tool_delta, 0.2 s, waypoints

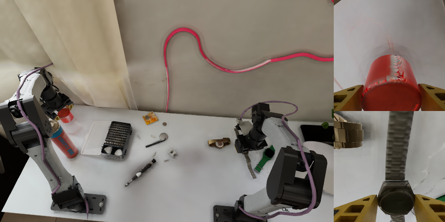R 350 817 328, 0 100 -1, 98 0 20, 36. L -453 804 488, 1 100 -1, 57 0 82, 54. Camera 878, 2 85 53, 100 -2 0

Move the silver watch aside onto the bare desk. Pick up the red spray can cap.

R502501495499501501464 L500501494499501500459
